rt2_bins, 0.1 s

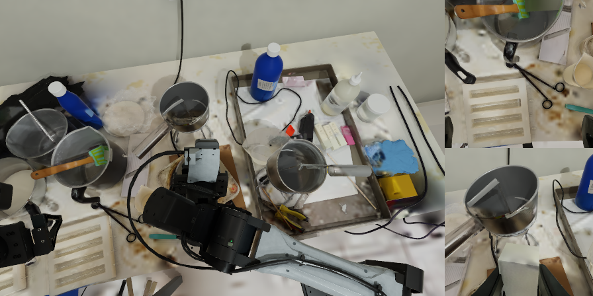R 359 14 295, 89 -8 -45, -13 -99 -9, 26. L 278 354 310, 46 -1 -89, -1 -100 1, 98. Camera 180 4 794, 35 -8 -93, -20 -98 1

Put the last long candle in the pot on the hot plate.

0 128 128 126 128 128 128 255 128 128 128 128 128 128 0
